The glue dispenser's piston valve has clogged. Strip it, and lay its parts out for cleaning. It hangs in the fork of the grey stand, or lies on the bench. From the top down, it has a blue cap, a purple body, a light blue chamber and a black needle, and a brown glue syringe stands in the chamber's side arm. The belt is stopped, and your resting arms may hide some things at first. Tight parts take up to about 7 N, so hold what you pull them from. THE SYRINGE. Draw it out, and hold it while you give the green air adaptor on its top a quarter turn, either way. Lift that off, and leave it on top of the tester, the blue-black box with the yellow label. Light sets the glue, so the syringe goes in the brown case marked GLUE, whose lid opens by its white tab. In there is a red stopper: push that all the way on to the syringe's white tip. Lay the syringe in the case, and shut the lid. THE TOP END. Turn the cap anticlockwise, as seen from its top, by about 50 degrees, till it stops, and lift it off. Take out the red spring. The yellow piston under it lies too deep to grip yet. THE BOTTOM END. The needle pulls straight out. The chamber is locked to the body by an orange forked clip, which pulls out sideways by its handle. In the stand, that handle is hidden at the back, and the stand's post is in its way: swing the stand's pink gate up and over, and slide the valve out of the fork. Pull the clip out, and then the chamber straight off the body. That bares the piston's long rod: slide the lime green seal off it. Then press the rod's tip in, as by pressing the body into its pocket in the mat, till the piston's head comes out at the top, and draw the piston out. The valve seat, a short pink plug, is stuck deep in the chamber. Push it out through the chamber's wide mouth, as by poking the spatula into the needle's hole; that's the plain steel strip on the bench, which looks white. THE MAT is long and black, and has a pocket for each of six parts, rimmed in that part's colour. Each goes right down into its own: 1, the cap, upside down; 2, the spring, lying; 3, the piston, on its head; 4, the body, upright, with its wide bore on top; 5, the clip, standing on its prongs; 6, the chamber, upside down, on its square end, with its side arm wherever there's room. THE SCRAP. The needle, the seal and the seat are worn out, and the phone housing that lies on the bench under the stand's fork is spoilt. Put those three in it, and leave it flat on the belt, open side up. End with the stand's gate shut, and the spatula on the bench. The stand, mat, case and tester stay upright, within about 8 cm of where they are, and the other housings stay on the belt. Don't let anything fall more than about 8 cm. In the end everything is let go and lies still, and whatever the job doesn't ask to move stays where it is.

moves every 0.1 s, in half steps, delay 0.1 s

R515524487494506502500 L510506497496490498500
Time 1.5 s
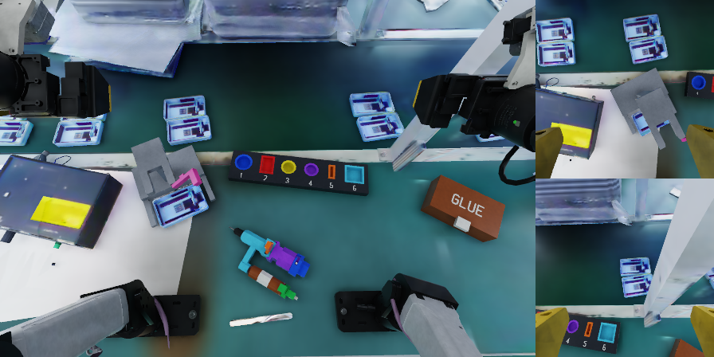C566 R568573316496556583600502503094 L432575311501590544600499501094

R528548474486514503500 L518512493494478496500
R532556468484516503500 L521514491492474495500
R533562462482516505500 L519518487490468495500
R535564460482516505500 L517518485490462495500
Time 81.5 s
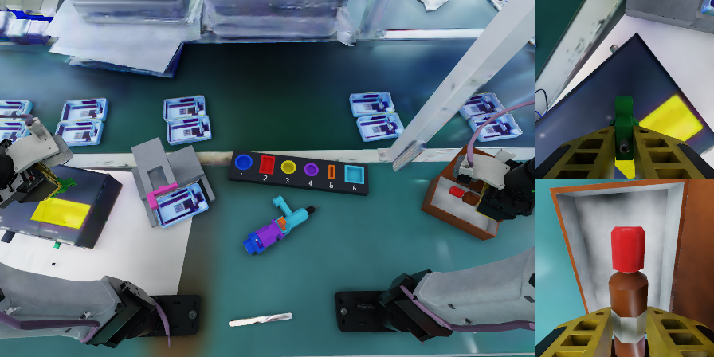C566 R612633294502600499554500584024 L398622300519597518563502422011

hold
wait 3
R496514502 L500512500
R494524502500498500490 L502524498
R492532503 L502530496
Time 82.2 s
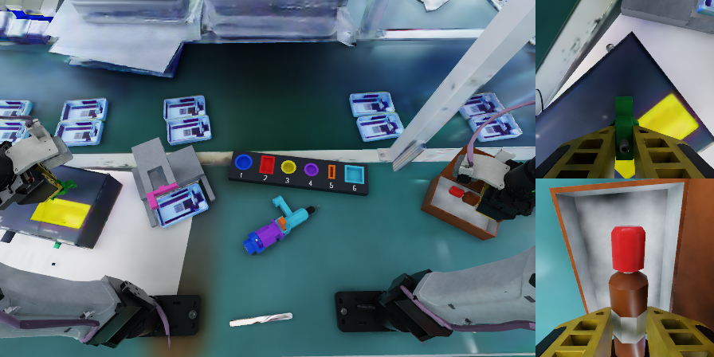C566 R612634294502600499554500584024 L398623300520597517562501422011

R490530501 L502530496
R492530499 L500522498
R494528500 L498514500
R494530500 L500512498
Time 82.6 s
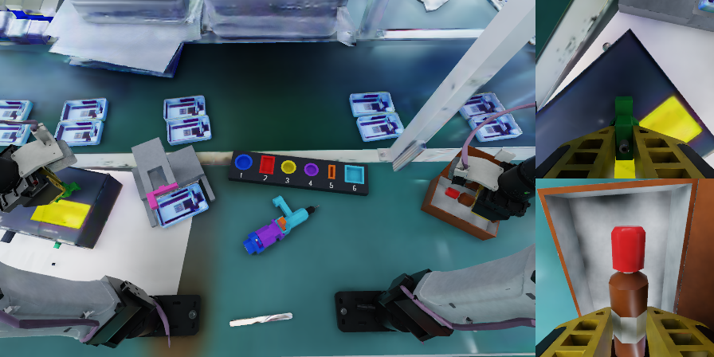C566 R612637295502600499553500585024 L399625299520597517562501422011

R494530498 L500512498
R494530500 L502512496
R494526500 L500510498
R494520498 L500504500
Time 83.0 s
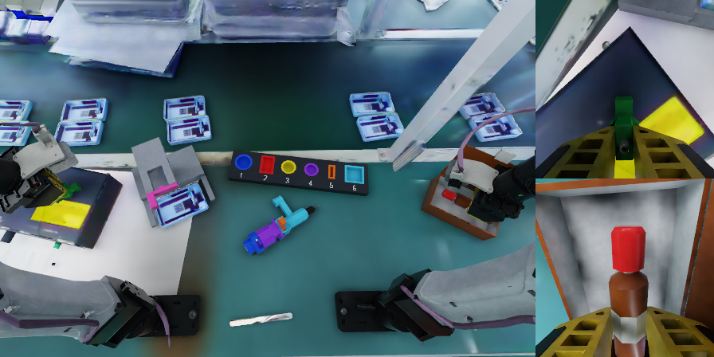C566 R612640295502600499553500585024 L399626299520596517562501422011

R494516498
R492512497
R492512497
R490512495
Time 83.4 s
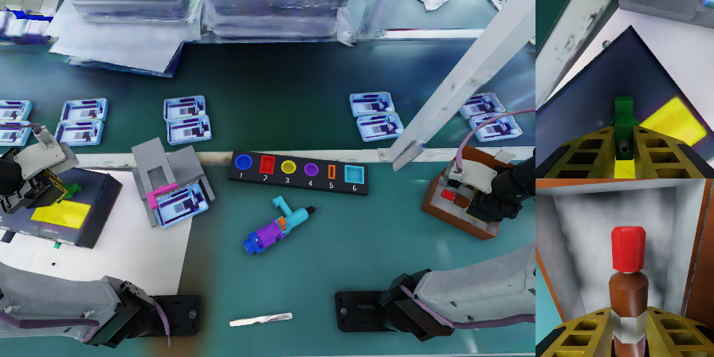C566 R612640295502600500553499585024 L398626299520597517562501422011

R490512495
R492510495
R496504500
hold
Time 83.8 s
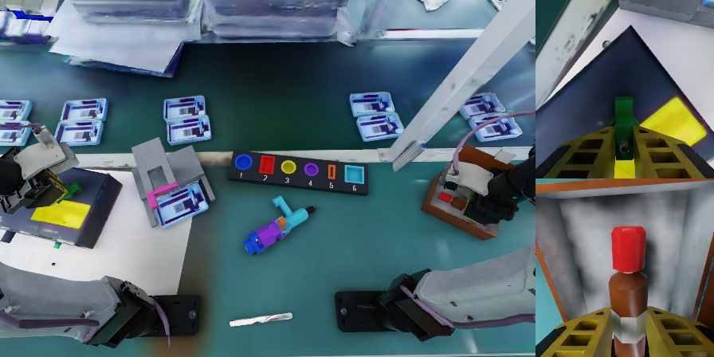C566 R611642294502600499553500585024 L398626299520597517562501422011

hold
hold
hold
hold
R498500498500498502514 L500500500500500500521
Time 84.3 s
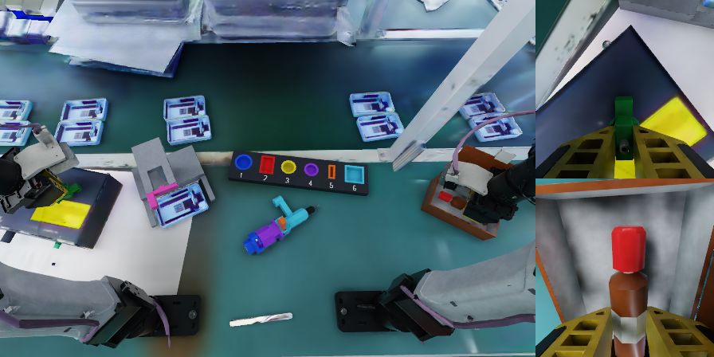C566 R611642295502600499553500585024 L398626299520597517562501422011

R498500498500498502506 L500500500500500500521
L502500500500500500517
hold
hold
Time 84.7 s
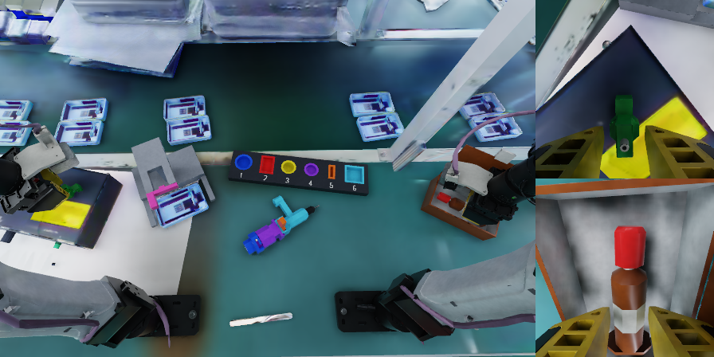C566 R611642295502600499553500585029 L398626299520597517562501422031

hold
hold
R500452496 L506458502
R500402494500502500500 L510418507
R502384494 L519406517498494500500
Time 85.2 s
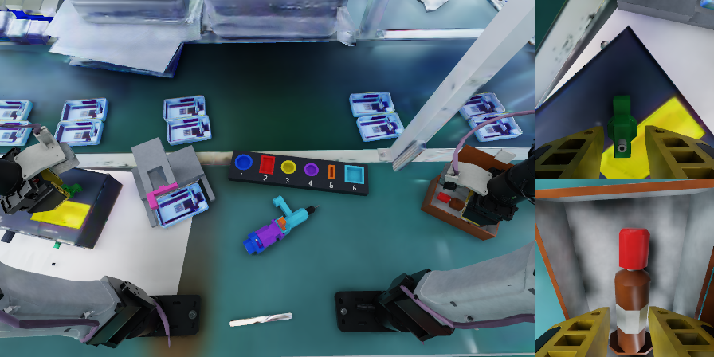C566 R610640294500600498552502585029 L399625299520596516562500422031

R500382496504506496500 L528410524498488502500
R493420489502508500500 L554432526494480498500
R487454485500512504500 L566442527490472495500
R491470489500514502500 L562444530490468497500
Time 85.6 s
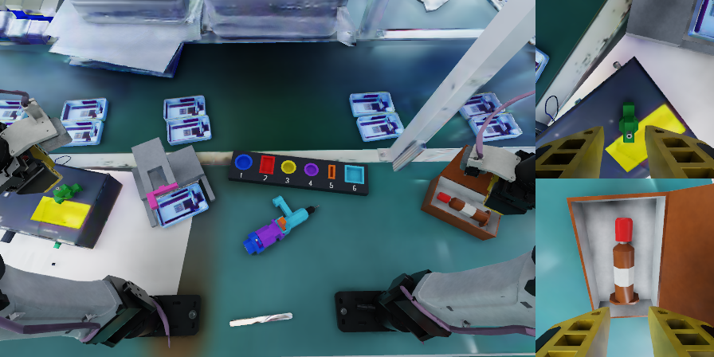C566 R611626295501600500553500585029 L405613304520597517566499424031

R496468496504518500500 L564444530492462501500
R502462504508522499500 L564446528494458504500
R505458508510524497500 L570448527494456506500
R507462509508520495500 L545456519496464506500
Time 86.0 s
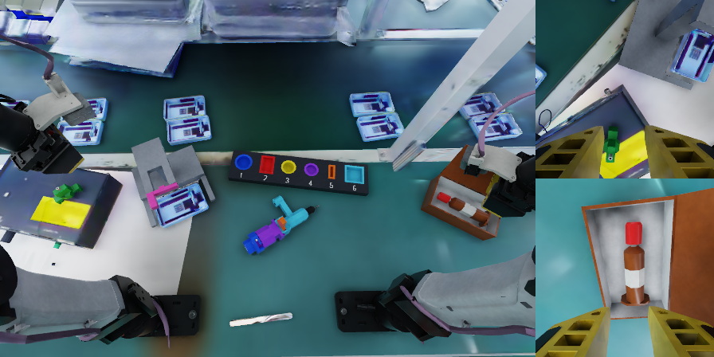C566 R609625294498600499558502582029 L416608309518597515574496433031

R508462507508524495500 L547460519500462506484
R507460509510526497500 L553464518500460506484
R507456511512530497500 L567460521501458508492
R507460509510526495500 L551466517504466506500
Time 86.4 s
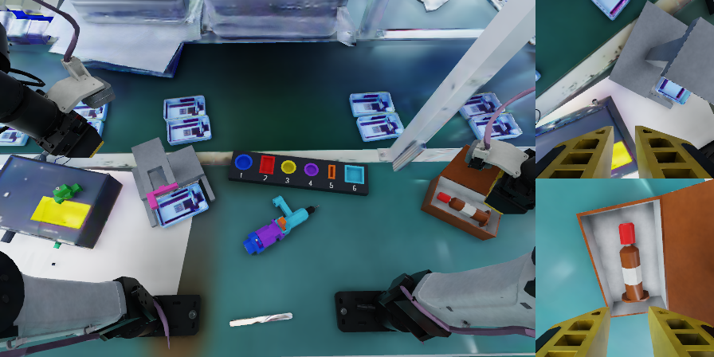C566 R610623295498600500565501576029 L426604312515598514583496444016

R507460509510526495520 L547470513506462506500
R507462509510528495520 L551472513510458507500
R509460513512530497512 L569472517511458509500
R509462511512526495500 L555478516512466507500
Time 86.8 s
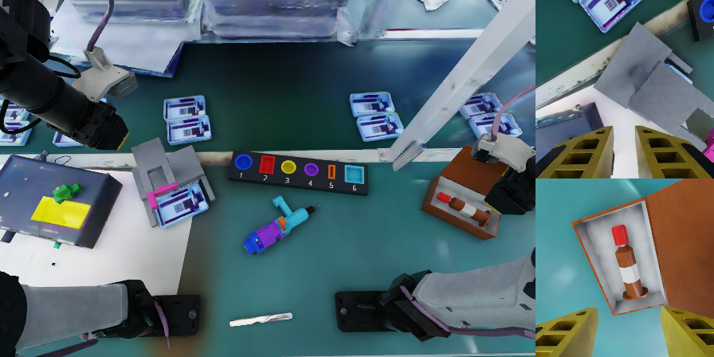C566 R610621295497600502572500569049 L437601313511598515589497455016

R509462511512526495500 L549486511514462505500
R509464511512528495500 L551494509514460505500
R511460515512532495500 L570494509518458505500
R511462513512526495500 L553488514518466503500
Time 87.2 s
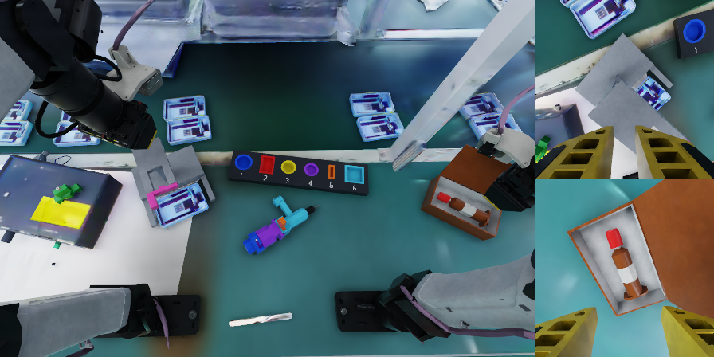C566 R610619296497600505580499560049 L451600312506598518595500468016

R511462515512526495500 L547494513520462501500
R511464513512528495500 L547502509522458501500
R513462515514532495500 L566508502524458500500
R513464513512526495500 L552500507522466499500
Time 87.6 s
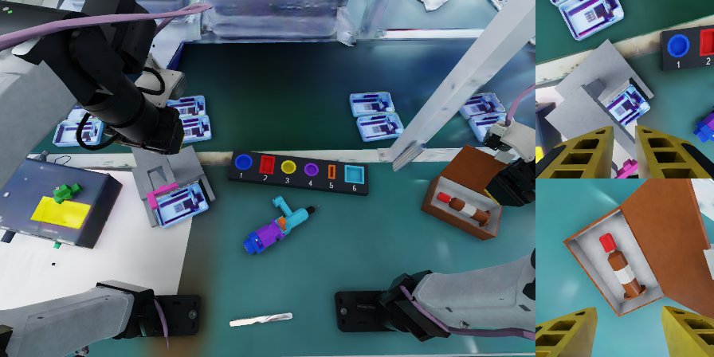C566 R611618297498600507585498552049 L460602310504597522598501479016

R515464515512526495500 L542506509524462498500
R515464517514528495500 L540518505526458498500
R515464519514532495500 L553532494526456500500
R515468515512526495500 L542516503524466498500
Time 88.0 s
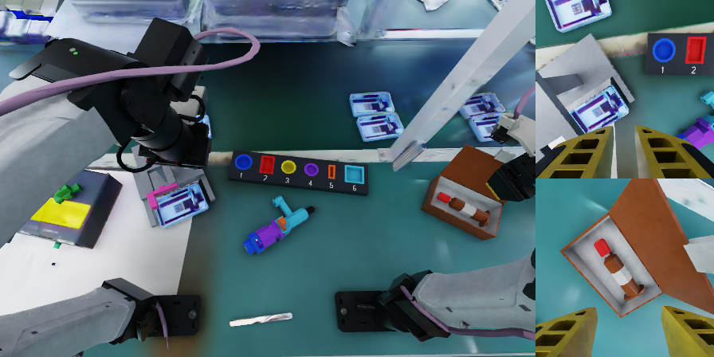C566 R611616299498600510591498541049 L470608304500596527600503492016

R515466519515526493500 L528520508526460500500
R516466523515528493500 L518532503528456502500
R516466527517530493500 L521548489526456504500
R520464531518532493500 L515554485526458506500
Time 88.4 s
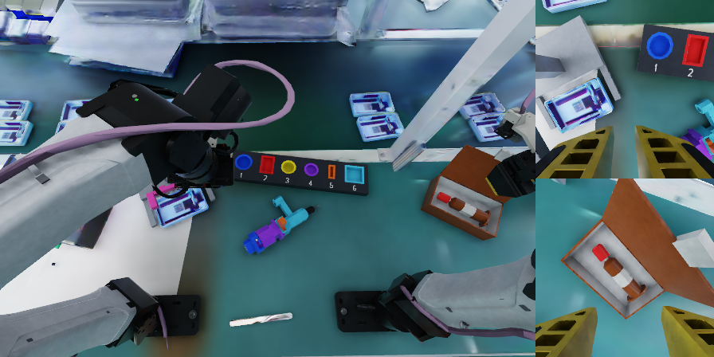C566 R611616299498599511595498532049 L475614301494595530600505505016

R520466531518534493500 L503554490530454506500
R522466532518534493500 L495558492530454508500
R522468534518536493500 L483560491531458512500
R524468536521538491500 L475560490531460516500
